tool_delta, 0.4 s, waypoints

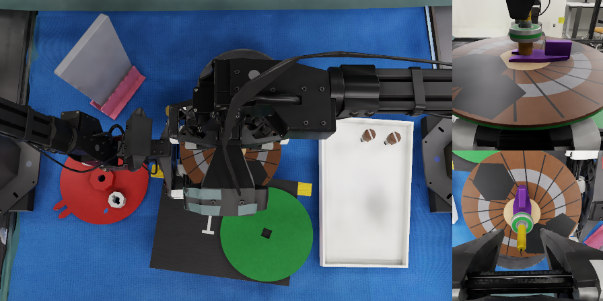R -5 568 142, 0 100 0, -100 0 1, 41. L -8 656 139, 100 -1 0, 0 -1 -100, 7. Camera 792, -2 98 21, 100 2 0

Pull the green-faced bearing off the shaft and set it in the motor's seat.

R501500515502501500501 L500500500500500500493
